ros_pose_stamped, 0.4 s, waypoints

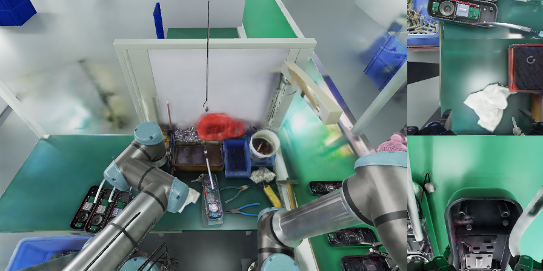R 44 -614 47, 0 50 -87, -100 -1 0, 73. L 320 170 209, 0 -1 -100, 100 0 0, 88. Camera -64 24 980, 63 -1 -78, -2 -100 0
right_pose: {position: {x: 0.0436, y: -0.6137, z: 0.0469}, orientation: {x: -0.686, y: 0.680, z: 0.184, w: 0.182}}
right_gripper: {position: 0.0730}
left_pose: {position: {x: 0.3205, y: 0.1696, z: 0.2085}, orientation: {x: 0.706, y: 0.708, z: -0.001, w: 0.003}}
left_gripper: {position: 0.0876}

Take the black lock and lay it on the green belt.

right_pose: {position: {x: 0.0415, y: -0.6135, z: 0.0196}, orientation: {x: -0.686, y: 0.680, z: 0.185, w: 0.182}}
right_gripper: {position: 0.0502}
left_pose: {position: {x: 0.3206, y: 0.1702, z: 0.2089}, orientation: {x: 0.705, y: 0.709, z: -0.002, w: 0.003}}
left_gripper: {position: 0.0875}
